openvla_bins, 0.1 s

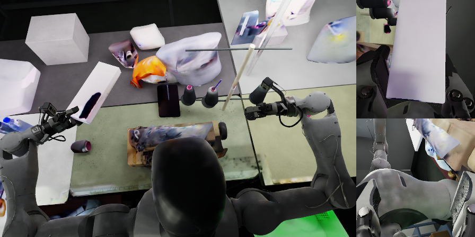R 278 -26 838, -96 10 27, 28 14 95, 86. L -422 -25 871, 78 -52 34, 5 -49 -87, 49. Camera 1277, -1 -38 -92

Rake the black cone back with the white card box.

119 128 127 122 122 128 180 137 125 124 128 130 134 15
